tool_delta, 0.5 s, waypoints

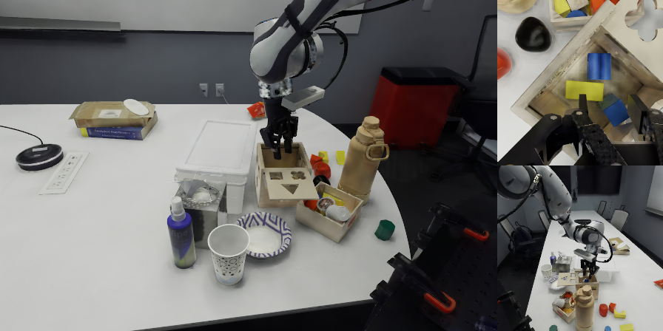R 114 449 729, 18 97 -18, -70 0 -71, 45. Camera 592, 2 56 83, 100 -3 0

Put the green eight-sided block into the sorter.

R595543473506506475511
